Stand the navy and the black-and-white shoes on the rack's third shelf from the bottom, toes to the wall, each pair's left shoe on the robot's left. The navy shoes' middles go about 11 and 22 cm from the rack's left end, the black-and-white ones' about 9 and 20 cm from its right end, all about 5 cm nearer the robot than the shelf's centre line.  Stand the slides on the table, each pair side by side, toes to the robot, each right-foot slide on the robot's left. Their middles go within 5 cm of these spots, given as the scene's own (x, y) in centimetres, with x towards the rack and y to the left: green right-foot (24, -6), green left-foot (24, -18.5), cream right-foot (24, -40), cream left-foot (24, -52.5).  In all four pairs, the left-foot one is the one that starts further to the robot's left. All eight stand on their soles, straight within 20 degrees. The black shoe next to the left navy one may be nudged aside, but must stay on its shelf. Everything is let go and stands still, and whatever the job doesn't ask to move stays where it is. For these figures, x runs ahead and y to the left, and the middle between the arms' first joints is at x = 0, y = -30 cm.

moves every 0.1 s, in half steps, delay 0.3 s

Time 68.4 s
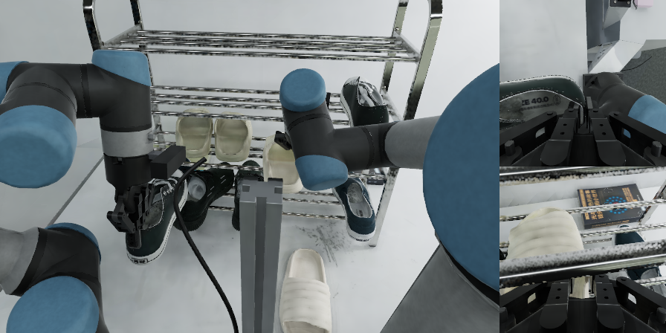C535 R533613426516579560597500474011 L449612352495597475489474404006

R502492496500500500490
R501482490
R501472488
R499468488
R497476494
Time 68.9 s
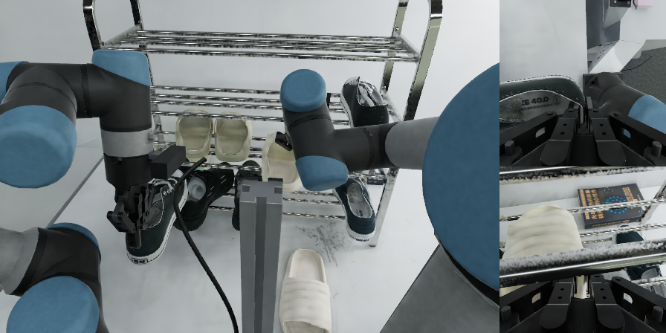C535 R533612425516579559597499474011 L449612352495597475489474404006

R498486496
R498494500
R498494500
R498496500
R498496500
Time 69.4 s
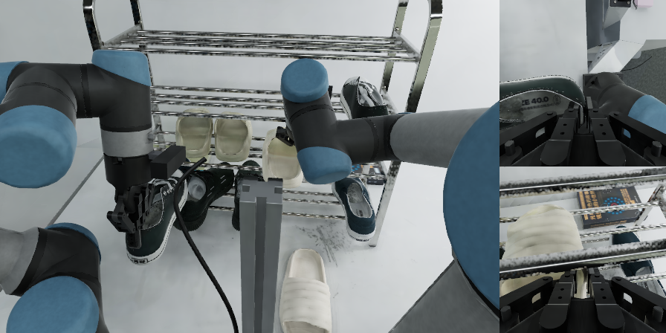C535 R533608424516579559597499475011 L449612352495597475489474404006

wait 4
R503498492500504500490
R510494467498514498490
R523488433498526496490
R533482404499534494490
R544478388501540492490
R549474384505540489490
R550474394507538489490
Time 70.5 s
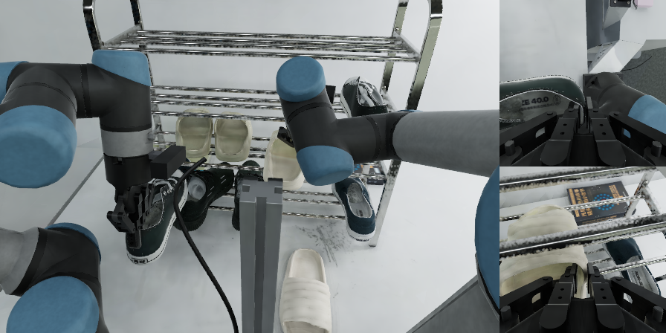C535 R536606414525579556592497462011 L449612352495597475489474404006

R544478412509530491490
R530486444505518493490
R513496472502508496490
R503504492
R500506498
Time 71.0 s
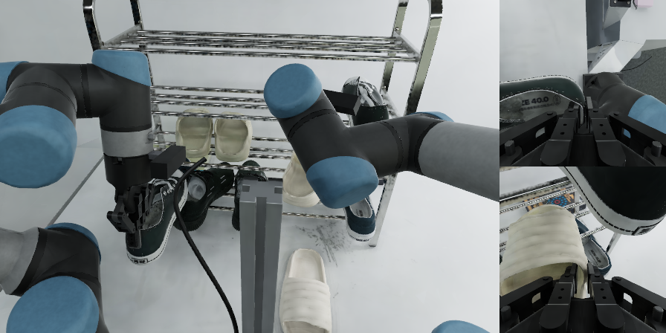C535 R546600393545574551579494439011 L449612352495597475489474404006

R500504500
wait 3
R500506498
R499510494498504502490
R498520486498508504490
R497528478497514508490
R497538470495520509490
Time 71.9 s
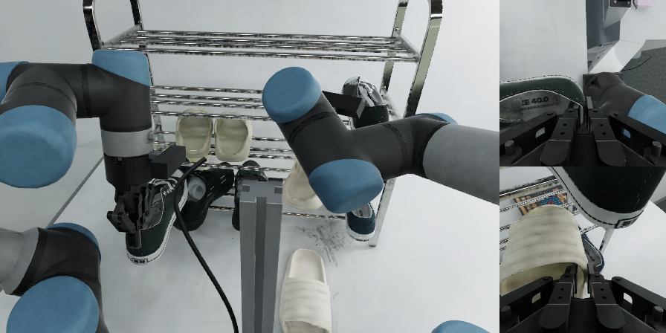C535 R546600391546574550578493438011 L449612352495597475489474404006

R498542462493524509490
R497548456491528509490
R498550448491530509490
R499552442491536509490
R503552435493538507490
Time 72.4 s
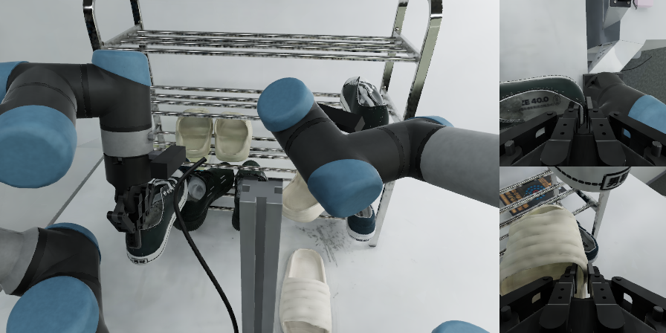C535 R546608384548578539568495427011 L449612352495597475489474404006

R506552431494542503490
R508548427494542501490
R511544422494544497490
R513538420495542494490
R515534420495542491490
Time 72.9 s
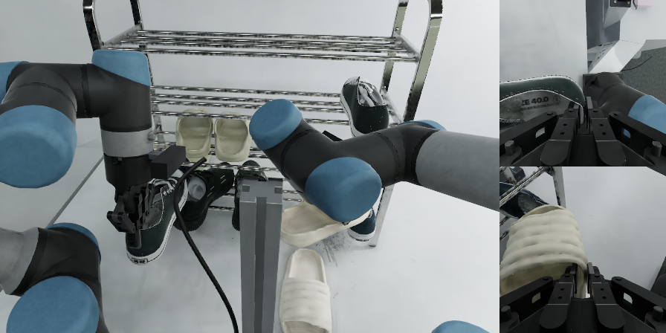C535 R546620370554582519543493410011 L449612352495597475489474404006

R517528422497540490490
R519524423499540488490
R518516427500536486490
R519510433500534484490
R517506442500530486490
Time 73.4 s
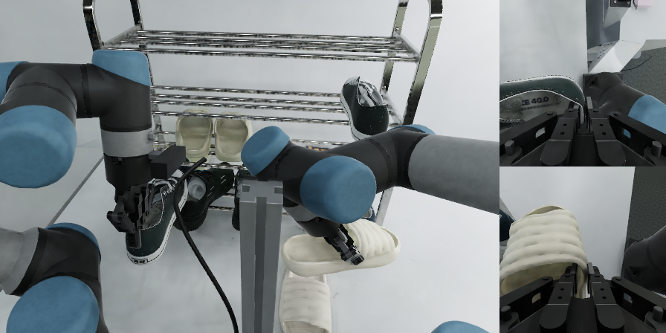C535 R550627352561579498511489401011 L449612352495597475489474404006

R514504450503524488490
R511504458503518488490
R508502469501514490490
R508500481499510494490
R503500492
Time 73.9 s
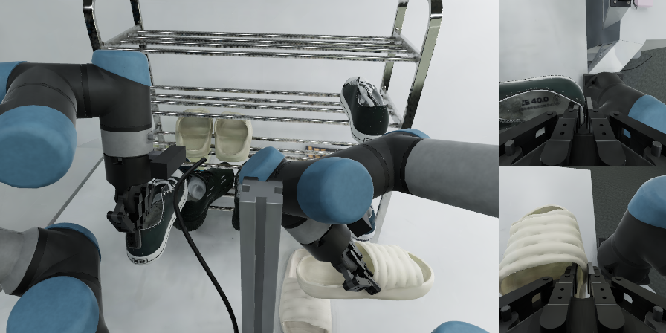C535 R553628340568572485489490401011 L449612352495597475489474404006

hold
hold
hold
hold
R500504498502504502490
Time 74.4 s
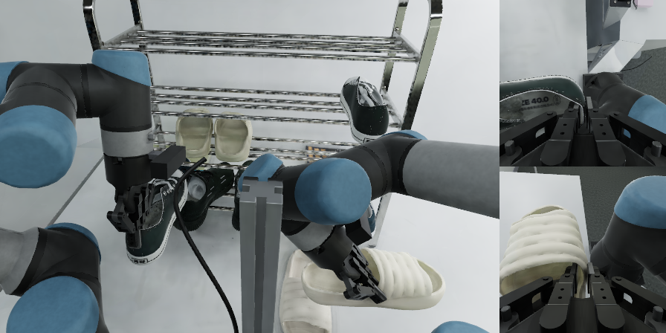C535 R554628337569570482484490402011 L449612352495597475489474404006

R500514500505518506490
R500528500511540511490
R498542504516560516490
R497554508522578520490
R492560519525590521490
R491560529527598521490
R489558542527604521490
R494554553529606521490
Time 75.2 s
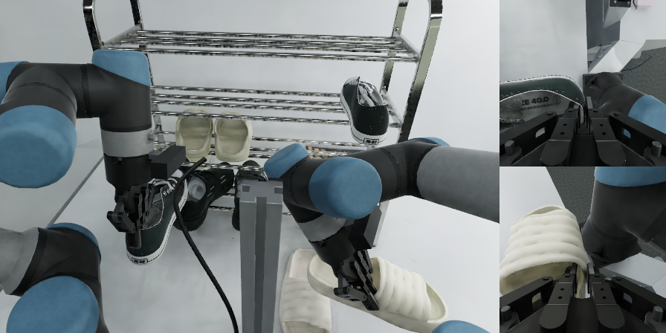C535 R553638339546581464441498419011 L449612352495597475489474404006

R497548563529604521490
R506538568526596517490
R510530567522586516490
R515522561517572512490
R515516547515554510490
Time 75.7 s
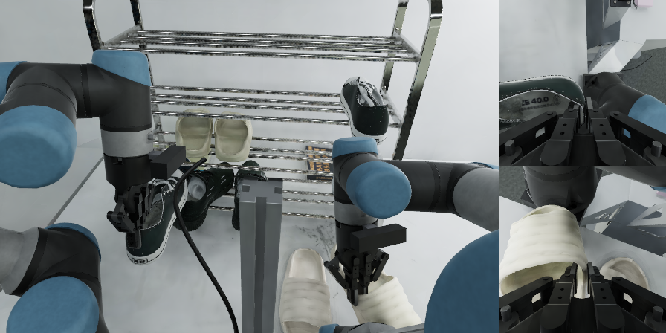C535 R552649351501593464401495486011 L449612352495597475489474404006

R511508529509534505490
R506504513504516502490
hold
hold
hold
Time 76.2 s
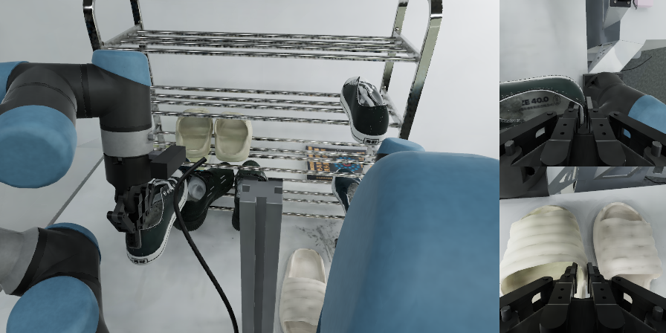C535 R554653361482596477404488524011 L449612352495597475489474404006

hold
R500512500
R500524500500496500490
R500534498
R500534498500494500490
R500522498
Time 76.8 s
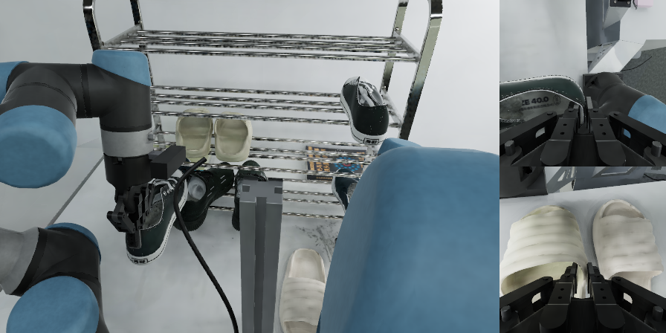C535 R554654361483596477404488524011 L449612352495597475489474404006

R500522498
R500526498500496498490
R500536496
R498534496500494498490
R498524496
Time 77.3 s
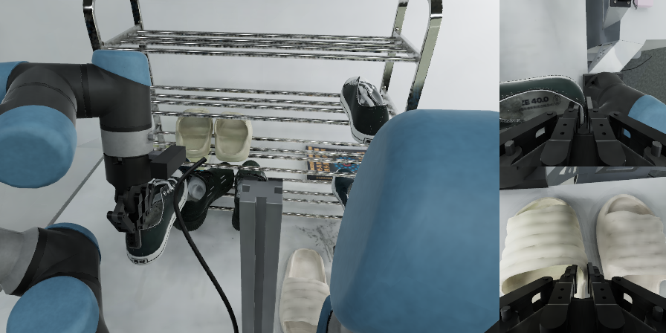C535 R555660361484596477403488521011 L449612352495597475489474404006

R498518498
R500514498
R500516496
R500512496
R500508496498500500519
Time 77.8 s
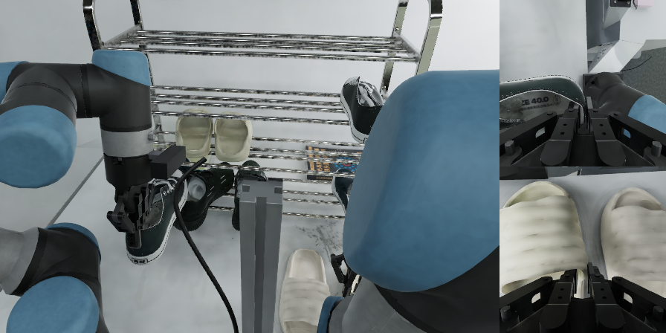C535 R554665361485596477402489519011 L449612352495597475489474404006

R500504498498500500519
R500502498498500500519
R500500498500500500511
R503492506
R504486516
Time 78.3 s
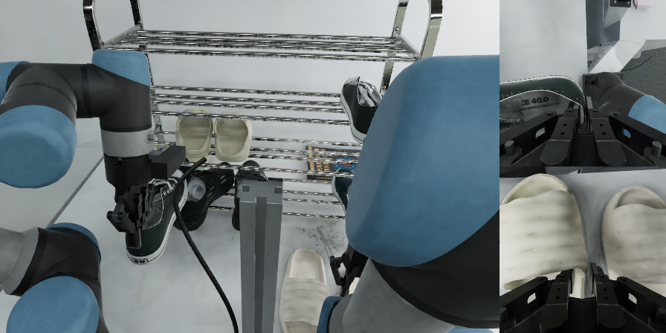C535 R554667361485596476402489519030 L449612352495597475489474404006

R506476517506500499500
R503472512512500497500
R503466508518502496500
R503468508518502496500
R503468508518502498500
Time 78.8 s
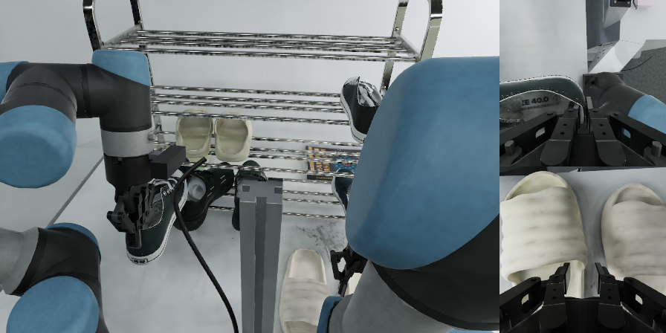C535 R555663363485597480402489519030 L449612352495597475489474404006

R503470506518502498500
R503468506518502498500
R503470506518502496500
R500480504510500497500
R500492500
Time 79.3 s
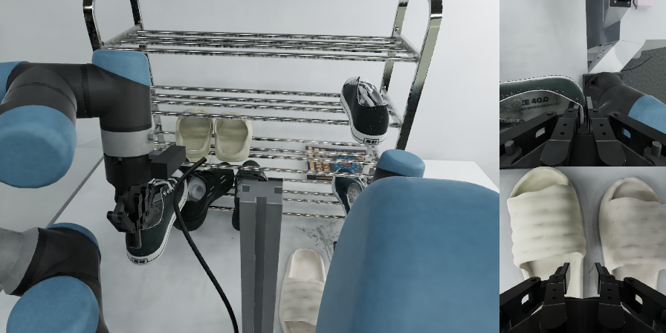C535 R556656364488599494402489519030 L449612352495597475489474404006

R498500498
hold
hold
hold
hold
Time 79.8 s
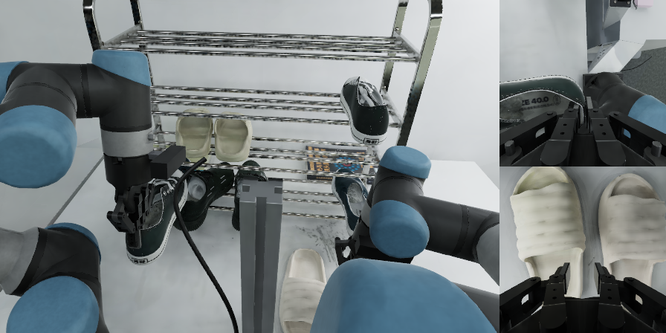C535 R556654365489599498402490519030 L449612352495597475489474404006

R502500502502498500500
R509498507502490500500
R518494516502480498500
R527490523502470496500
R536486530504460496500
R542486535504454496500
R547484539503448494500
R551486540503446494500
R553486540503444494500
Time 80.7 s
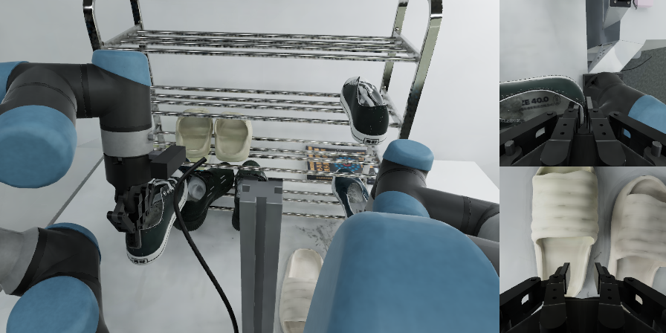C535 R562652370492600498401492494030 L449612352495597475489474404006

R555488540501448494500
R550488536501450494500
R548490533499456494500
R539492528500462496500
R533494522500472496500
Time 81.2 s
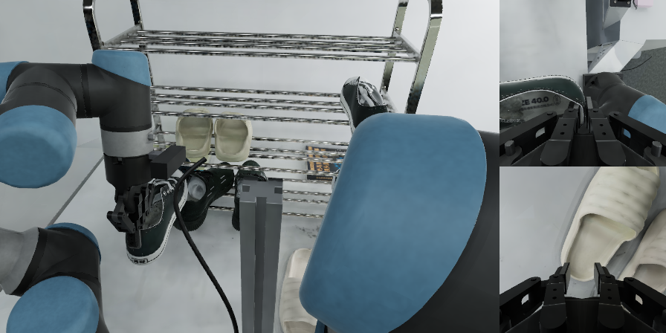C535 R573649378498600497411497454030 L449612352495597475489474404006

R522496516500482498500
R511496509500492498500
R504498504
hold
hold
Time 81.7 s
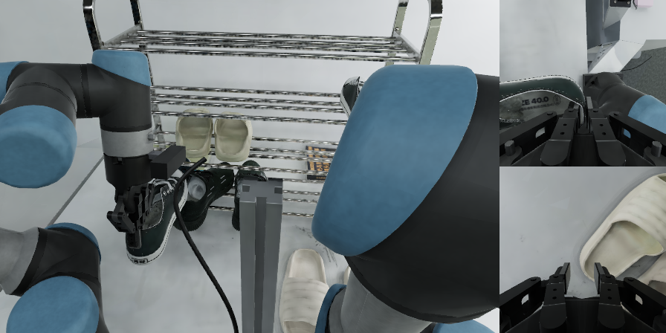C535 R579648382501600496422498437030 L449612352495597475489474404006

hold
R504498504502498500500
R511494507502490500500
R519486510502482502500
R528480513500472502500
R536476516500466502500
R542472519500458502500
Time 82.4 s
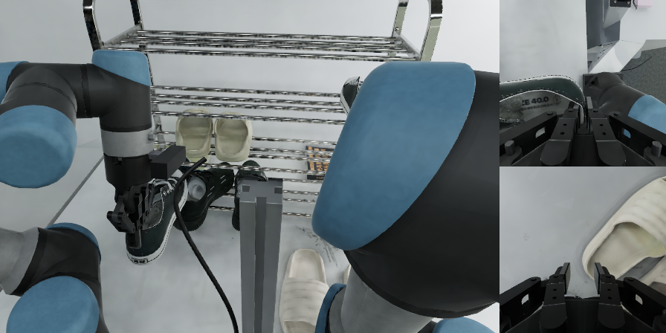C535 R581647383501600497426499433030 L449612352495597475489474404006

R548470519502454502500
R552468518502452502500
R552468516502452502500
R552468516502454502500
R550470512502456502500
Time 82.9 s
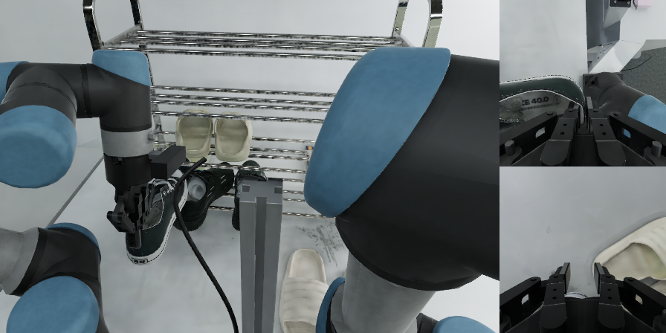C535 R590641387500600498451499413030 L449612352495597475489474404006

R546472511502460500500
R539476508500466500500
R529482505500474500500
R518490502500484502500
R508496501500494502500
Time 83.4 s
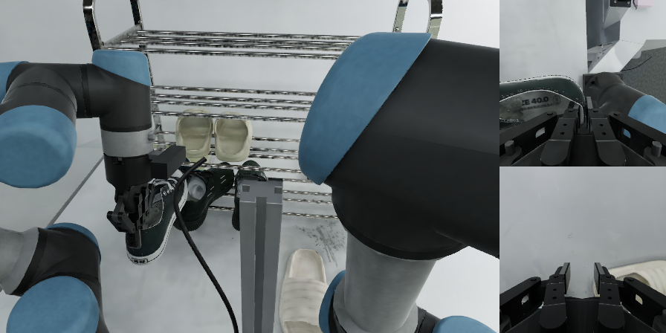C535 R601634389501600500482500402030 L449612352495597475489474404006

hold
hold
hold
hold
L512488503502496500494
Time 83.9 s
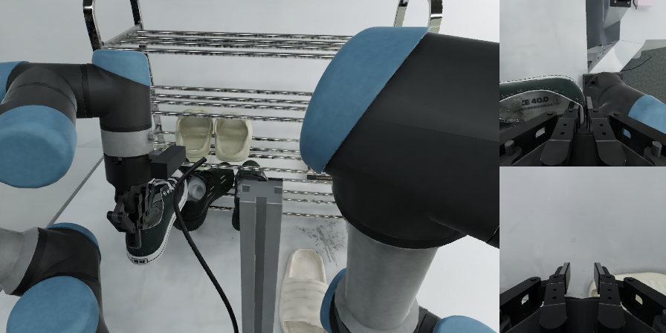C535 R603633390500600500489500401030 L449612352495597475489474404006

L542454511502486500494
L583410523504474500494
L624374532504464502494
L653360537504458502494
L667362535502456502494
L664378529500458500494
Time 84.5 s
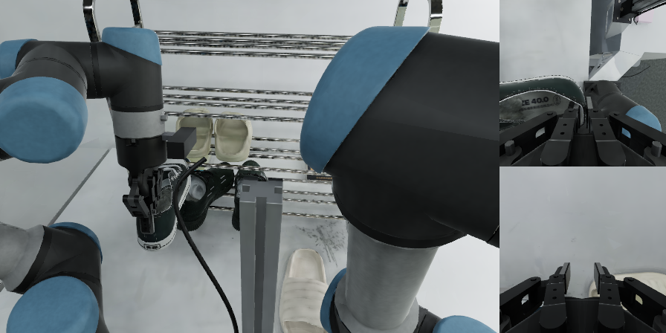C535 R603633390500600500489500401030 L461599355499597476502476403006

L641406522500466500494
L596442513500478500494
L545474505500490500494
L512494501
hold
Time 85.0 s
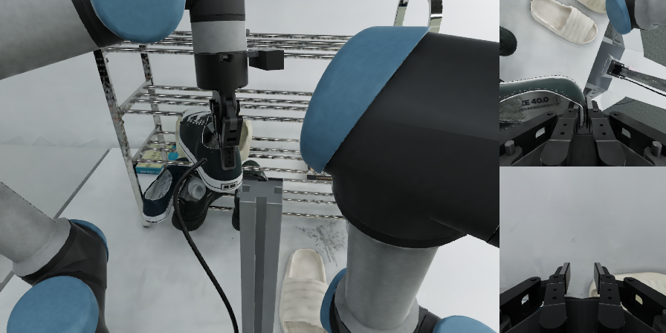C535 R603633390500600500489500401030 L494574361505597478530477407006

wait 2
L511494507502504500494
L542482529504514500494
L583470559506526499494
L619466589508536499494
L640472611508542499494
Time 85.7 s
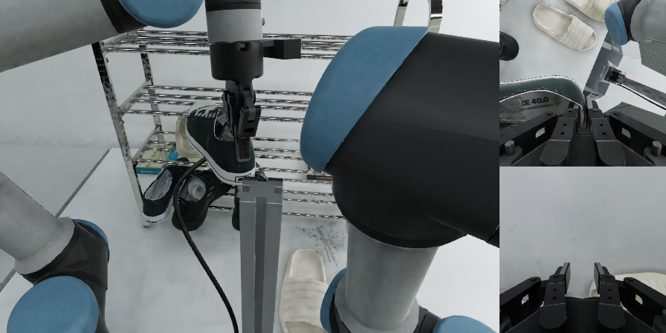C535 R603633390500600500488500401030 L498572363504598479529478407006

L643486621508546499494
L633502620506544501494
L606514601504536502494
L569514571502522502494
L530508533502510502494
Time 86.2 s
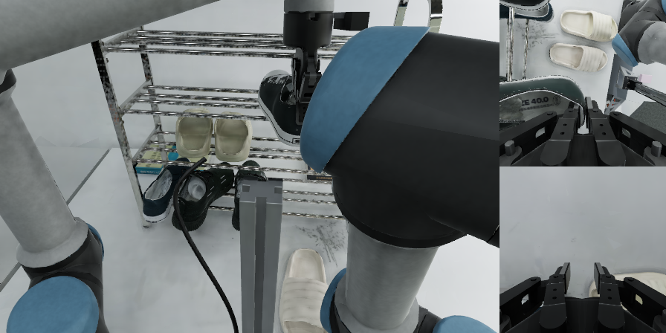C535 R603633390500600500488500401030 L527567386499599484497484401006

L507502509
hold
hold
hold
L500506500502496500494
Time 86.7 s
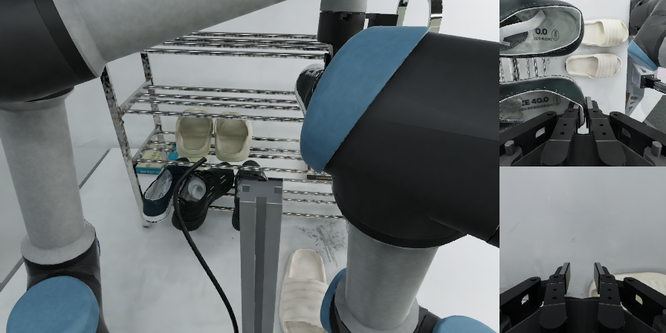C535 R603633390500600500488500401030 L536569395497599485488485402006

L502514500504494500494
L504520500504494500494
L504518500
L502512500
L500508498
L500504498500500500514
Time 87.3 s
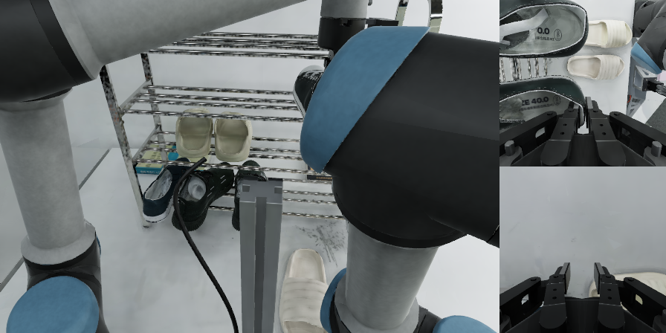C535 R603633390500600500488500401030 L537572395497599487491487401006

L498502498500500500506
L498498500500500500512
hold
L500500500500500500517
L500500500500500500512
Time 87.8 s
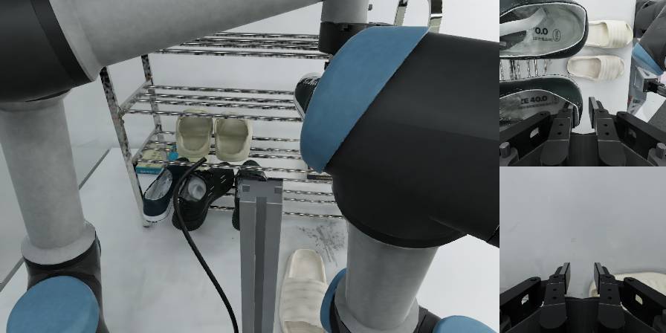C535 R603633390500600500488500401030 L537573395497599487491487401013

L501496510510500499523
L500492520520500498512
L502492516518500498511
L501484506508500499500
L500476500
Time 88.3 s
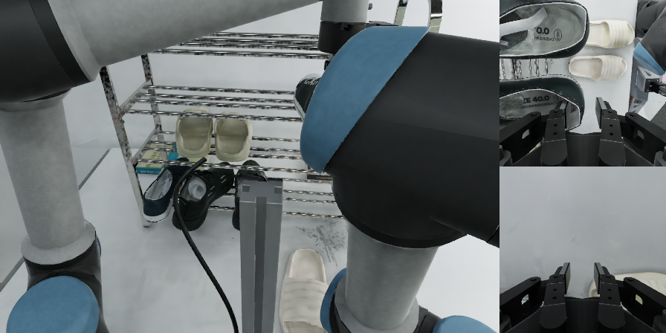C535 R603633390500600500488500401030 L537573397498600492491492401042

L500466502
L502470502
L502470502
L502470502
L502468504
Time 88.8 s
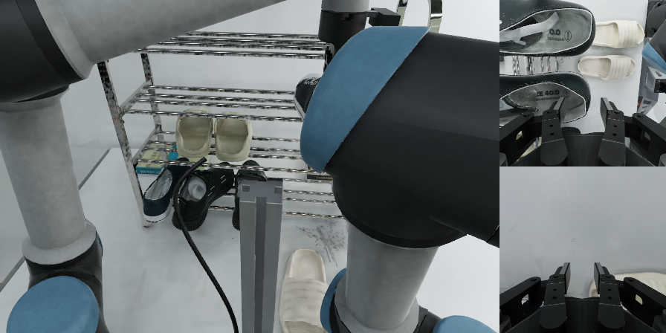C535 R603633390500600500488500401030 L537567398498600496491496401042

L502472504
L502484502
L502494500
hold
hold
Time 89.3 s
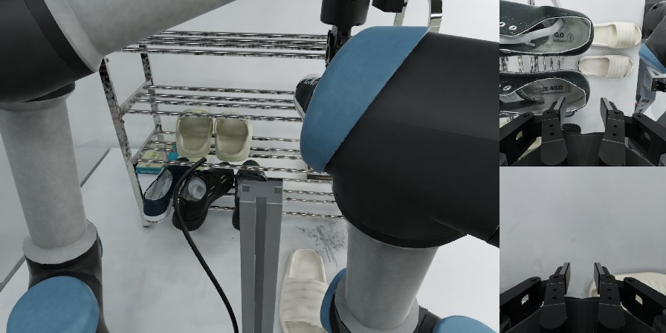C535 R603633390500600500488500401030 L537561398498600496491496401042

L496502502502498500500
L482506502504488500500
L460512505510474499500
L438520503514460496500
L418526505519450494500
L406534505521444492500
L398542506521440490500
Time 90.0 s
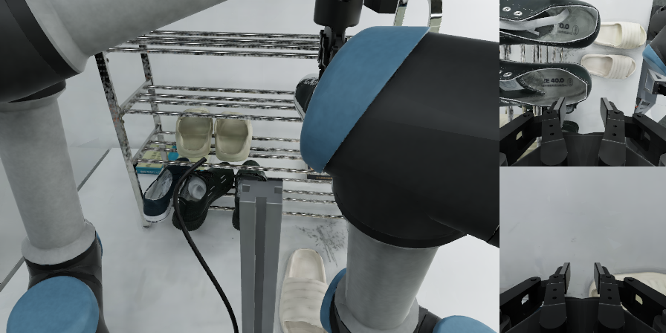C535 R603633390500600500488500401030 L531563399499600501504501400042

L396550506521438488500
L398554504520440486500
L406554505519444486500
L418550503516452484500
L438542501513462486500
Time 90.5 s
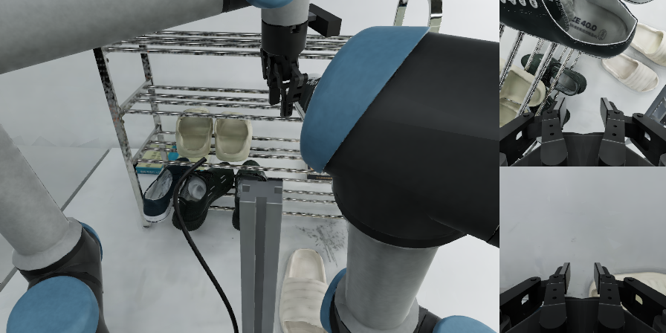C535 R603633390500600500488500401030 L509573400503598518549514414042

L460526501509476491500
L482512500504490496500
L496502500
hold
hold
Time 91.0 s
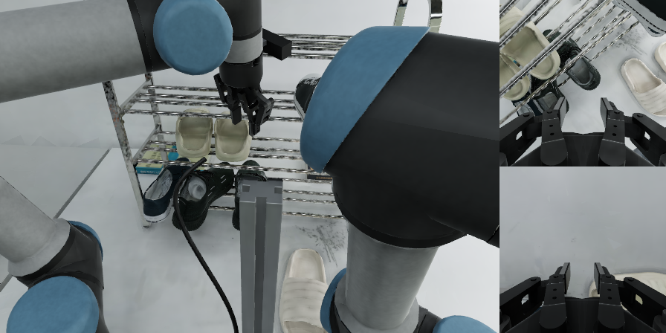C535 R603633390500600500488500401030 L496581401505596527571516431042

hold
L497506506502496500500
L489522527510486499500
L476542555524472495500
L461560579537458492500
L444570595547446489500
L425572599553438484500
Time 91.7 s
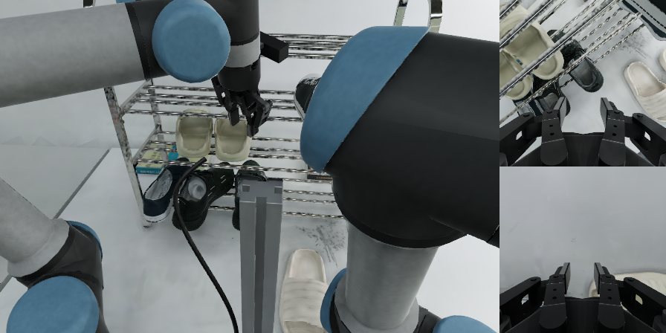C535 R603633390500600500488500401030 L495584405504594533576519437042

L406566597558436477500
L391556583559436473500
L385544568561440471500
L385532549557448469500
L393522532551458472500
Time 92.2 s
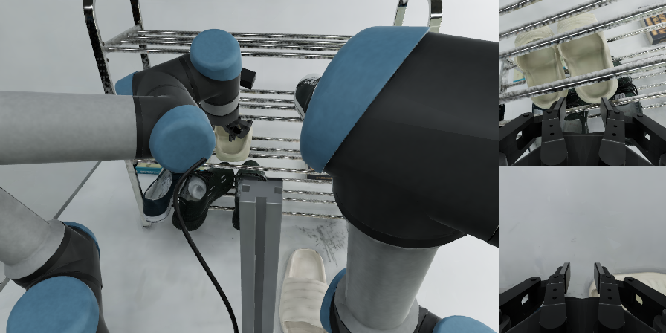C535 R603633390500600500488500401030 L478600426492573568597522488042

L411514518538468478500
L443508509525478487500
L472502503511490495500
L492500501
hold
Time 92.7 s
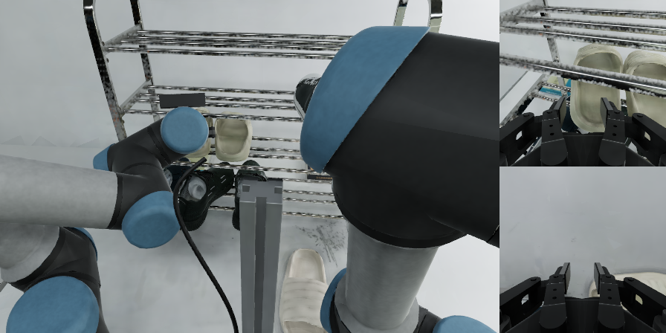C535 R603633390500600500488500401030 L456604434479548585597501524042

hold
hold
L495508509500500500492
L492514519500500500492
L491520525498500500493
L491522525
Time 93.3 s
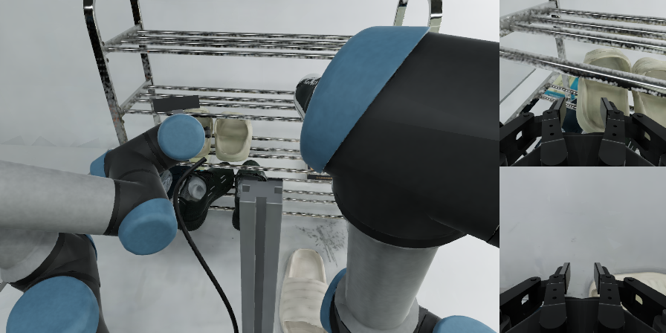C535 R603633390500600500488500401030 L455604434478547586597500525042

L491522525
L491520525
L493520525
L493520525
L493520527
